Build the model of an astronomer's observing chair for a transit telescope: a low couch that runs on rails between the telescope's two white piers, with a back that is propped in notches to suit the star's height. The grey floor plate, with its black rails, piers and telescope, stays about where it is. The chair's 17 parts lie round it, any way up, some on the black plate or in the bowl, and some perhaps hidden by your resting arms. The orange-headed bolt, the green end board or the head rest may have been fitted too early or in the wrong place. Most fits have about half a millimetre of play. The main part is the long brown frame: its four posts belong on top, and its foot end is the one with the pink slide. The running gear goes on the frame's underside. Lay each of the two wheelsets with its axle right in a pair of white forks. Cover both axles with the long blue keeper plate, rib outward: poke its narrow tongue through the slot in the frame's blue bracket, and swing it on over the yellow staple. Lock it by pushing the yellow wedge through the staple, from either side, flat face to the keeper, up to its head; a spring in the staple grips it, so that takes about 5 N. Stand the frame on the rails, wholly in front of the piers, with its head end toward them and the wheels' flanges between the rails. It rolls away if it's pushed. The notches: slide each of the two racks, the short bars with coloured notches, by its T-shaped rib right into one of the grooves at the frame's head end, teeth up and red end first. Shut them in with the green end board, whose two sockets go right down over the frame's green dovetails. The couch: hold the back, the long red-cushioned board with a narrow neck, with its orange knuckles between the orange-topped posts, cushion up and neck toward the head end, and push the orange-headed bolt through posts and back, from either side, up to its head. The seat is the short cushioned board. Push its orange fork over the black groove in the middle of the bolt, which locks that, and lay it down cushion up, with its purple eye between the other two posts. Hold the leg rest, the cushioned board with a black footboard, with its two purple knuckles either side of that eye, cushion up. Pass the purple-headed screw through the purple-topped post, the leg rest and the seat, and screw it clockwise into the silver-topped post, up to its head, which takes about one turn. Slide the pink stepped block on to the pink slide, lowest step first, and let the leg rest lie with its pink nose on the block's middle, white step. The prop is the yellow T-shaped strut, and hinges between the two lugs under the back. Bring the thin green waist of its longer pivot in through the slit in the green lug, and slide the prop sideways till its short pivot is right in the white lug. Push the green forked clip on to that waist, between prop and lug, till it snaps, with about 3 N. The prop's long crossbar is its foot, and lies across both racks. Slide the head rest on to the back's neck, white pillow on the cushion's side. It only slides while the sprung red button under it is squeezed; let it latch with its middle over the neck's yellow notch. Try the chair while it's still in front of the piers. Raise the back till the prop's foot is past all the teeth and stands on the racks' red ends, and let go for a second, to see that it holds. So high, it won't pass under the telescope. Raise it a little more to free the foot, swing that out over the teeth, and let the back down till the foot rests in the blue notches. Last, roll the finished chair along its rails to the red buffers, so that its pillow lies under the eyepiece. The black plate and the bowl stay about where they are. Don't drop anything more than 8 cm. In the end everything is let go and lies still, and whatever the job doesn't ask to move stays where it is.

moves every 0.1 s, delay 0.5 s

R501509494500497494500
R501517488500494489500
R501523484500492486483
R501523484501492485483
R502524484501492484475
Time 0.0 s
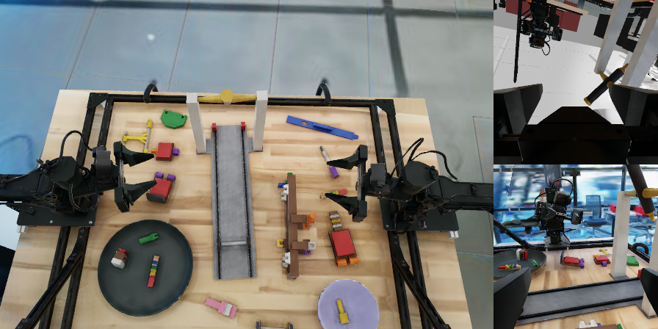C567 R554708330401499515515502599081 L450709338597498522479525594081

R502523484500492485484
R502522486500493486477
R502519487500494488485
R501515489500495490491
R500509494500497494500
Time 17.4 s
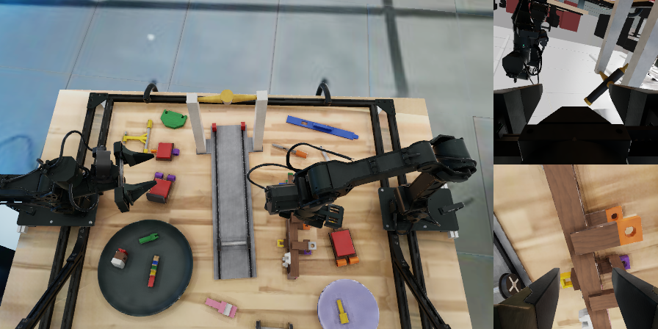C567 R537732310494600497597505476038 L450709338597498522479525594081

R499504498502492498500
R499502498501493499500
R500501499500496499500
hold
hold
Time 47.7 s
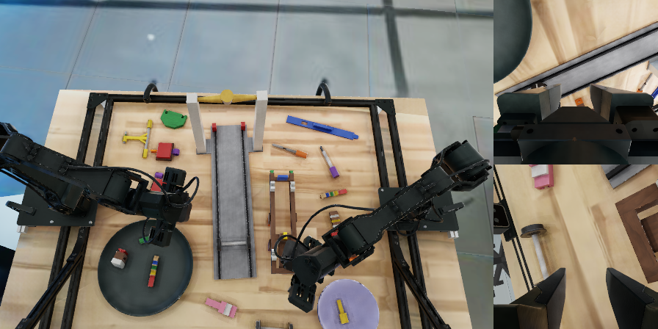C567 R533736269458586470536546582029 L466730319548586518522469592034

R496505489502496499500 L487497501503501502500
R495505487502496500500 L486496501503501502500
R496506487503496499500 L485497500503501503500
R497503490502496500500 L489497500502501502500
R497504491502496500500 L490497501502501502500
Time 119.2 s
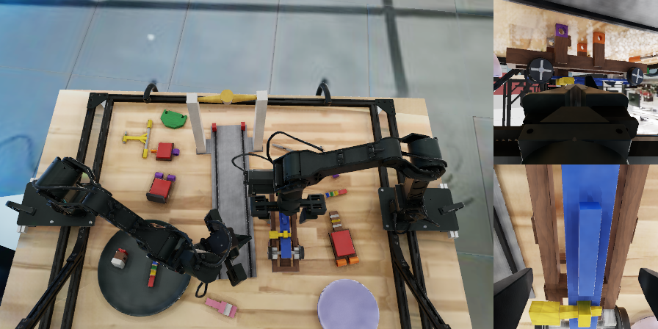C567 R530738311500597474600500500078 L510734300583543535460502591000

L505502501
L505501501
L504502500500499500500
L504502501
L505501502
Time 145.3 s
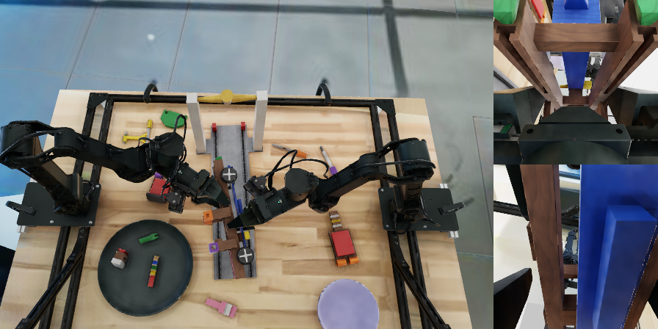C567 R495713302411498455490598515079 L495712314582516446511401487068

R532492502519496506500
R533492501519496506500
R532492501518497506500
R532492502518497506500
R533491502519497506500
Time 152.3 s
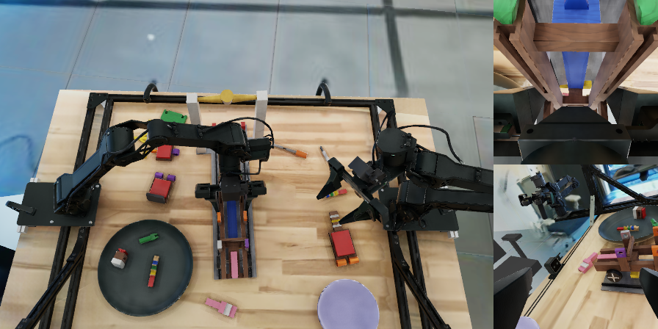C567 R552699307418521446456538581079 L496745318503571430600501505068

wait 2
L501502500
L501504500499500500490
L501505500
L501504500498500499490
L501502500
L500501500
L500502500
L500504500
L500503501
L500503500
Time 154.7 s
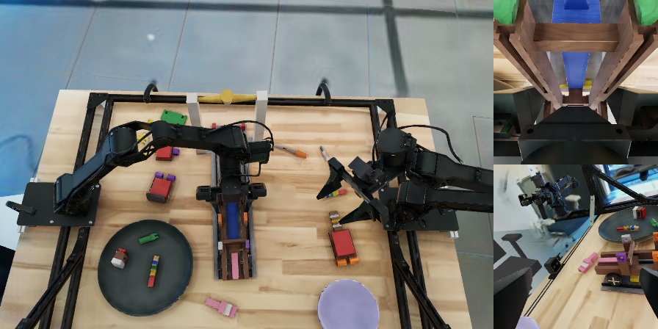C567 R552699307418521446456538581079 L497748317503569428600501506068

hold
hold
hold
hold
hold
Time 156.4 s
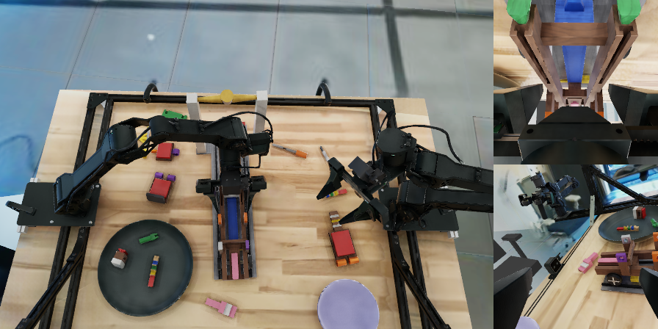C567 R552699307418521446456538581079 L497744322504569428600501506079

L493493493502496502500
L493490492503496502500
L493490492502495502500
L493491492503495502500
L493491491503495503500
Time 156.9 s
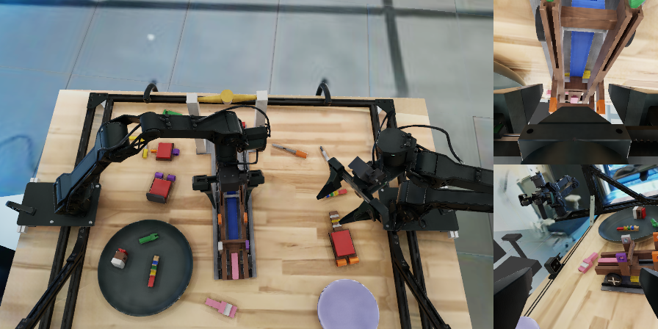C567 R552699307418521446456538581079 L495739323506572431599504512079

L494491493502496502500
L494492492502496502494
L494492491502497501494
L493492489502497501500
L493493489502497502500
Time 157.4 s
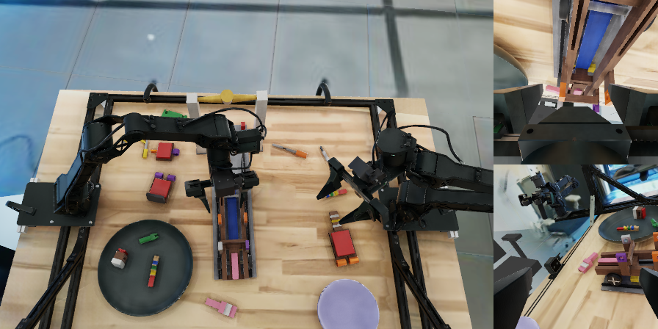C567 R552699307418521446456538581079 L491735318508576436598506520079

L493493491502496502500
L494492490502496502500
L493492489502497502500
L494493491502497501500
L494494491501497501494
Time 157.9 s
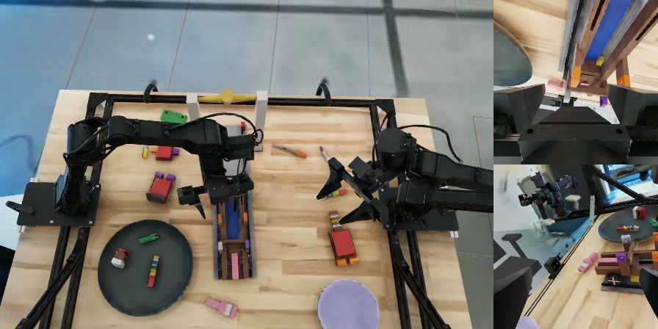C567 R552699307418521446456538581079 L488731314510579439596508526074

L494494490502497501494
L494494488502497502500
L494494488502497502500
L494493488502496502500
L494493489502496502500
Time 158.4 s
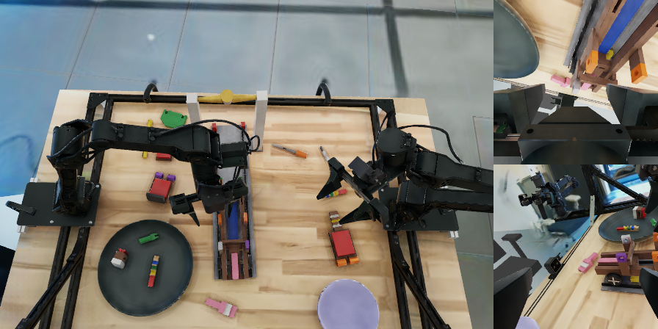C567 R552699307418521446456538581079 L484727309511581442594510532072

L494493488502497501500
L495495491501497501500
L494496489501497502493
L494495488502497502493
L494495487502497502500
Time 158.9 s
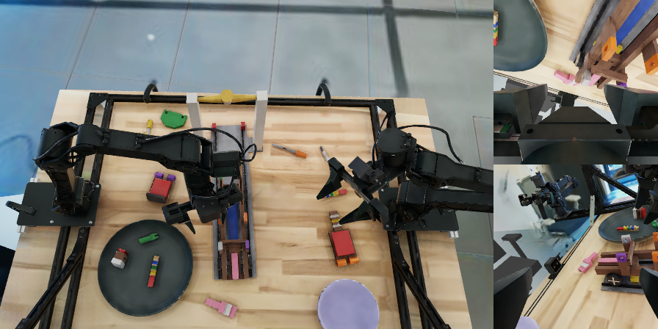C567 R552699307418521446456538581079 L481724303512584446592512538069

L494495488502496502500
L494496488502496502500
L495495488502496501500
L495496488502497502500
L496495489502497501500
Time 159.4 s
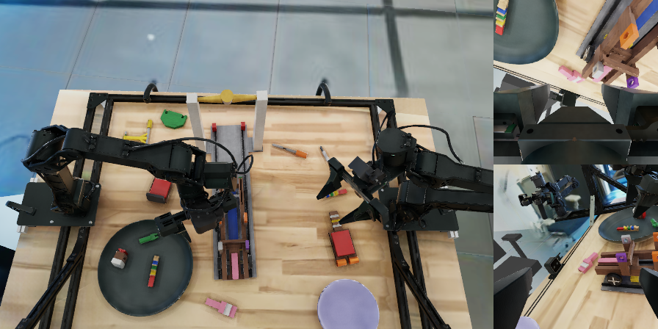C567 R552699307418521446456538581079 L478721298512586450590513543062

L496496488502496501493
L496498487502496502493
L496498486502496502500
L497498487502496502500
L496499487503496502500
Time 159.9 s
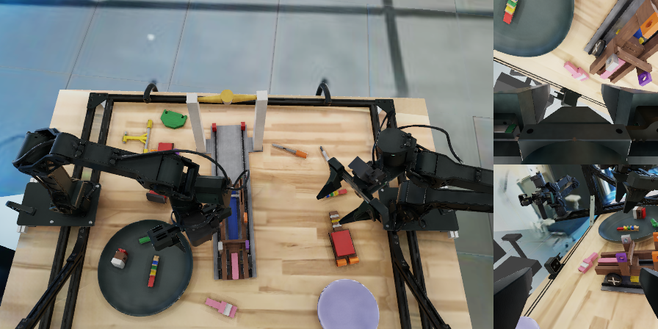C567 R552699307418521446456538581079 L476719292512588454586513549062

L497497486503495502500
L496498485502495502500
L497499490501497502500
L499501491502497502493
L500503489503496502493
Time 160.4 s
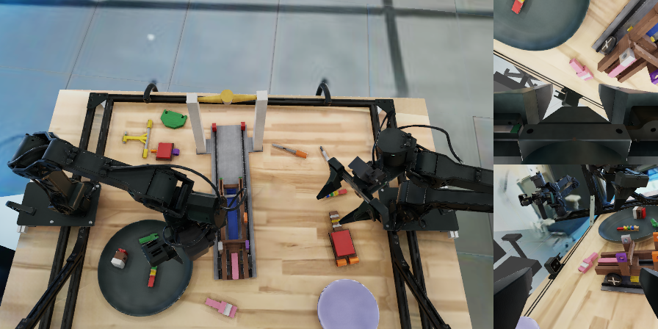C567 R552699307418521446456538581079 L474718285513590459582513555056

L499504486503495502495
L499504486503494502500
L499503486503494503500
L499504486503495503500
L501506488503495502493
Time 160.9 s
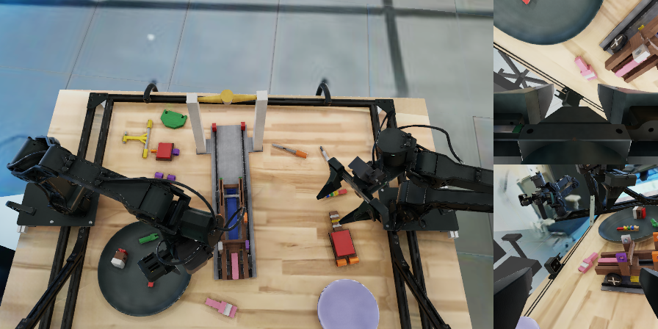C567 R552699307418521446456538581079 L472718279512592464578514561049

L503508489503495502493
L503510489504494503500
L503510489504494503500
L503510490503494503500
L502508492502496502500
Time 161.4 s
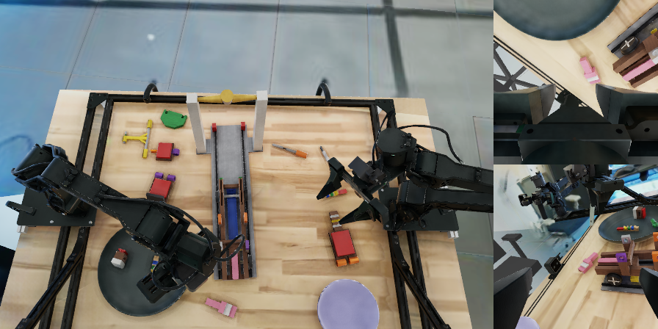C567 R552699307418521446456538581079 L471720273512595470571513569046

L503509494503496502493
L505511495503495503493
L505513495504494503500
L506513494503494503500
L505513493503495503500
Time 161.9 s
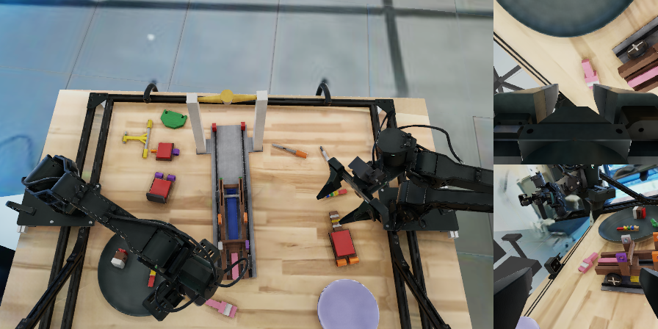C567 R552699307418521446456538581079 L473725268510597476564512576042

L505511494503495502500
L505512497503495502500
L506511498503495502500
L506512499503495502500
L505511499502496502500
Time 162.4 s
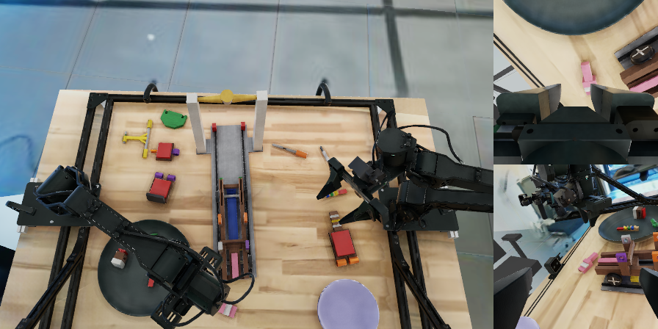C567 R552699307418521446456538581079 L475731265507598483557510582035

L504510498502496502500
L504509499502496502500
L504508499502497501500
L504507499502498501500
L503507499502497502500
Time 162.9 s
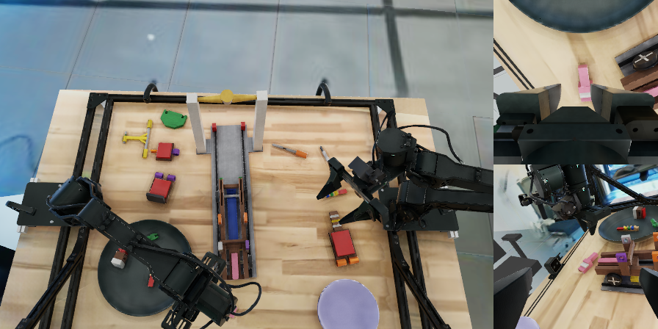C567 R552699307418521446456538581079 L477736264505599489549507587035

L502506500502497502500
L502505501502497501500
L502505501501498501500
L503504500501497501500
L502505500502497501500
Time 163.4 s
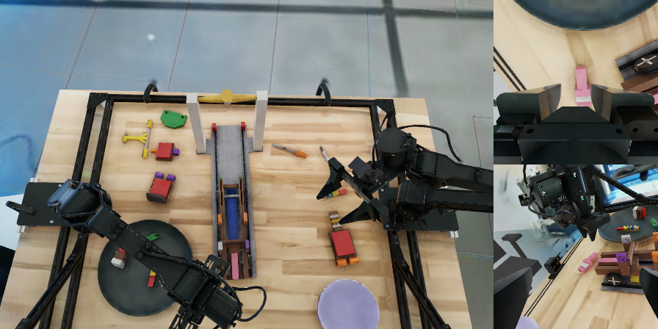C567 R552699307418521446456538581079 L479740263503600492545506589035

L502505500502498501500
L501505500501498501500
L502504500501498501500
L502505500502498501500
L502505501502498502500
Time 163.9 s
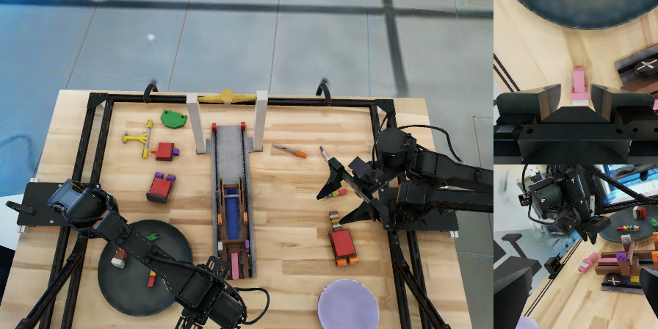C567 R552699307418521446456538581079 L480743263501600495540504592035

L502505501501497501500
L502504501
L501503500
L500501501
L500500500
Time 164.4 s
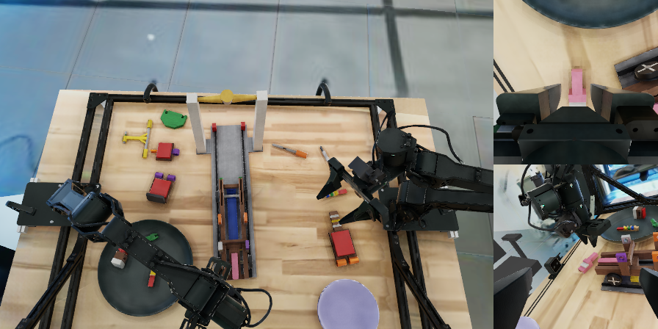C567 R552699307418521446456538581079 L481745263499600498537502593035

hold
hold
hold
hold
L500503500
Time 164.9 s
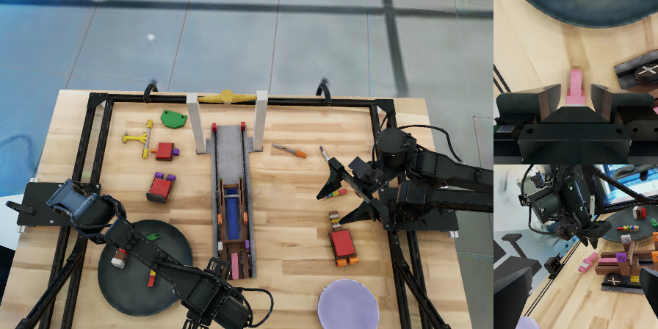C567 R552699307418521446456538581079 L481746263499600498535502594035

L500506499501500501500
L500508500
L499508500
L499507500
L500507499
L500505500
L499505500
L500505501
L500506500
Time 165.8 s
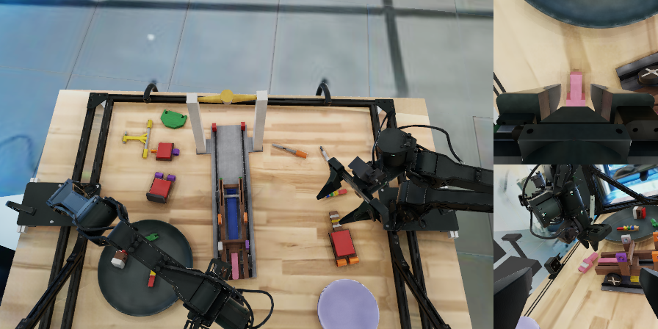C567 R552699307418521446456538581079 L481749263498600499535501594035

L500505500
L499506501
L500506501
L500506500
L500505501
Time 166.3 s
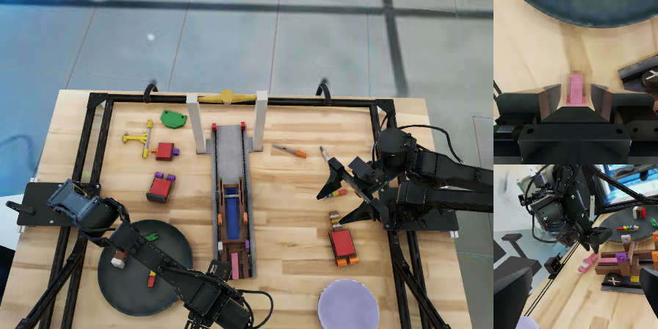C567 R552699307418521446456538581079 L482751263498600499535501594035

L499505501
L499503501500500500466
L499501500500500500466
L501500500500500500479
L501500500500500500486
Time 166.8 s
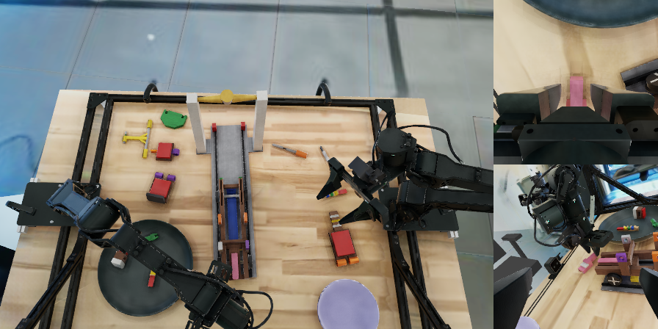C567 R552699307418521446456538581079 L481754263498600499535501594035

L499500500500500500486
L499500500500500500486
hold
hold
hold
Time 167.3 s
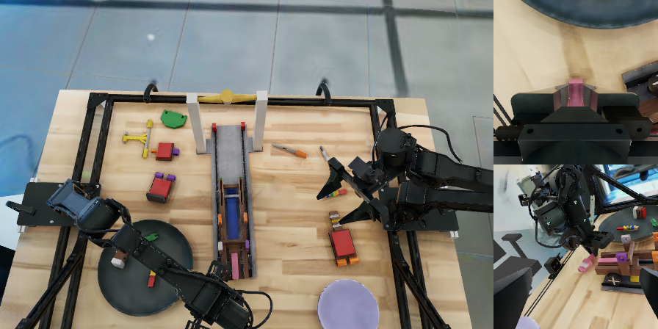C567 R552699307418521446456538581079 L481755263498600499535501594016

hold
L500494500
L499488500
L500485501
L499488501
L498492499500492501490
L499493498499485500490
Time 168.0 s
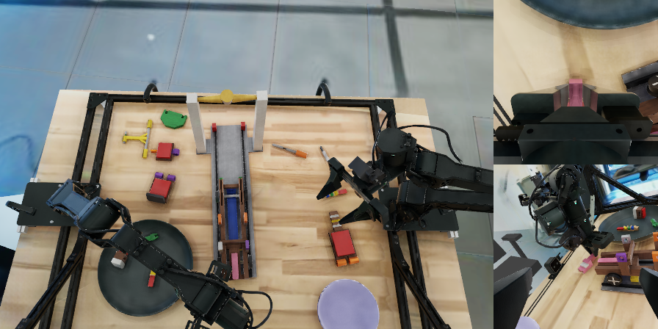C567 R552699307418521446456538581079 L481754263499600499535501594016

L497496498499481501490
L495498497499481501490
L494500496500480501490
L494500495499480500490
L492502493499480501490
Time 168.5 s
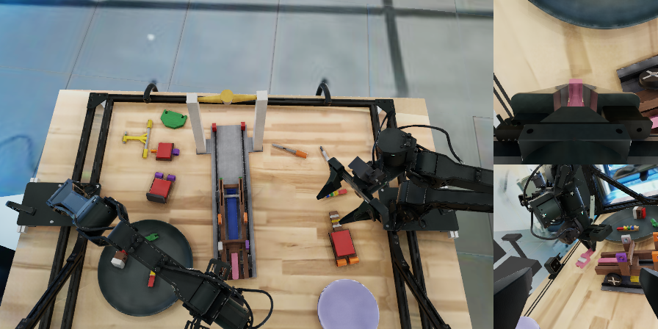C567 R552699307418521446456538581079 L481748263499600499525501597016

L492502493499480501490
L492502494499480501490
L492502494499481500490
L495501496500488500490
L495502496500489501490
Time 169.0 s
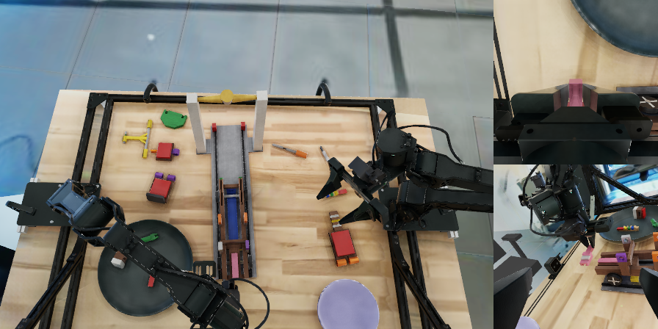C567 R552699307418521446456538581079 L479748261499600499492501600016

L495502496499486501490
L494502497500487501490
L496502496500487500490
L496502497499486501490
L496503498499488501490
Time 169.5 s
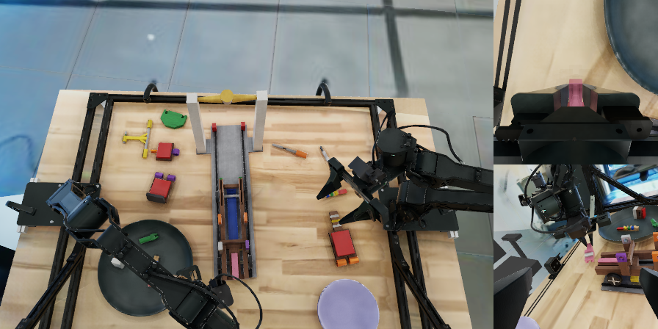C567 R552699307418521446456538581079 L475749258499600498466501594016

L497503497499488501490
L497504498500487500490
L498504499500487501490
L499505499500493501490
L500504499500497500490
